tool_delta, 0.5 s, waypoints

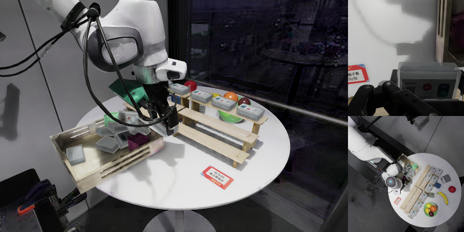R -40 324 508, 9 99 11, -60 -3 80, 76. Camera 453, -1 49 87, 100 1 0

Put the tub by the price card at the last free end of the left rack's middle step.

R384660508501501480461
